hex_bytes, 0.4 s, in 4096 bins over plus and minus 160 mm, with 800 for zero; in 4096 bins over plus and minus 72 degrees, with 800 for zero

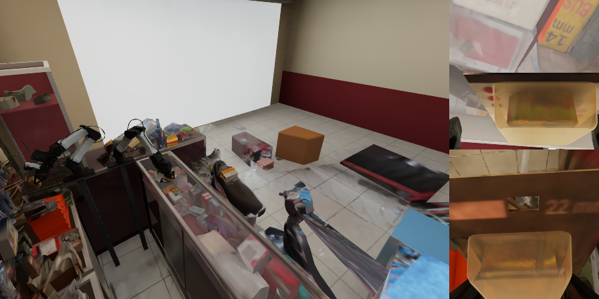R -1252 877 1109, -58 70 -42, -56 3 83, 58. L -461 1060 1397, 24 88 40, -87 2 49, 97. Camera 1142, 0 50 87, 100 0 0

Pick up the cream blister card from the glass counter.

800800800800800800D1F807803807800809803002
